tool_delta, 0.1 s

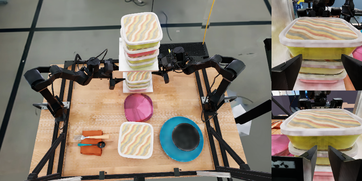R 101 835 476, -95 27 -13, -13 4 99, 17. L -77 828 452, 95 28 13, 14 -1 -99, 65. Camera 968, 0 92 38, 100 0 0

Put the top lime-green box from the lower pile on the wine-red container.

R502499505500500500499 L502501505500500500501
